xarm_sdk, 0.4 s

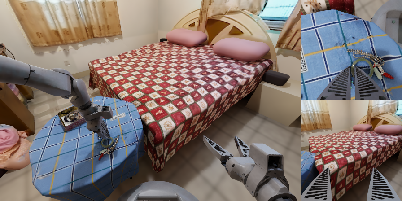R 338 -250 179, 93 2 -36, 0 -100 -4, 119. L 464 285 24, 2 -17 -99, -99 -12 0, 8. Base. Camera 46 26 613, 79 1 -62, 1 -100 -1
right.set_servo_cartesian([337.9, -250.1, 179.5, -174.2, -69.0, -5.2])
right.set_gripper_position(841)
left.set_servo_cartesian([463.7, 284.6, 23.8, -179.9, -9.9, -83.4])
left.set_gripper_position(55)
base.move(0.0, 0.0, 0.0)

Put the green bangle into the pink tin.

right.set_servo_cartesian([337.8, -250.1, 179.5, -174.2, -69.1, -5.2])
left.set_servo_cartesian([465.0, 284.6, 41.4, -179.8, -9.9, -83.4])
left.set_gripper_position(26)
